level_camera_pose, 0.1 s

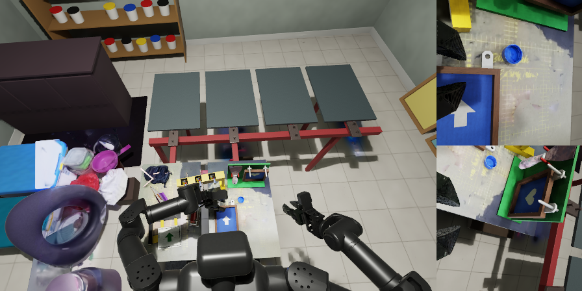R 340 1119 262, -19 82 54, 94 0 33, 29. L 10 1287 298, 51 86 2, 6 -1 -100, 32. Camera 1351, -2 88 48, 100 2 0
R585780315481582554594500533029 L503822324551586502506499400032

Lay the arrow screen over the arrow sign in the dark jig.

R585780315481582554594500533030 L503824325550587502504499400032
